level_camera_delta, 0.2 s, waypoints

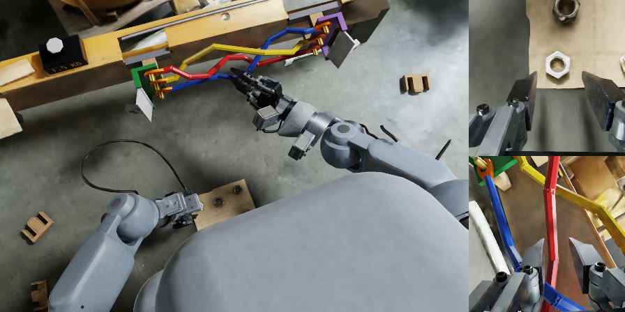R -2 920 353, -81 5 59, 22 -89 39, 25. L -114 1167 62, 35 93 12, 33 0 -94, 41. Camera 1206, 0 98 17, 100 0 0

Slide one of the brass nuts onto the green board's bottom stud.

R500500500500499500501 L506515503500500500501
